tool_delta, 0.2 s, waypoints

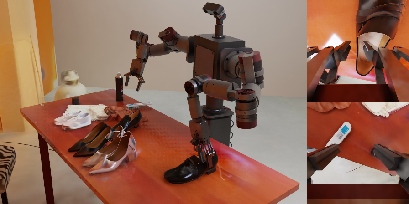R -147 725 2238, -27 96 -8, -85 -20 49, 82. L 232 779 1349, 22 97 -10, -53 20 83, 33. Camera 840, 0 34 94, 100 0 0

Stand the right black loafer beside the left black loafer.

R501498501500500500500 L500499483500499500501
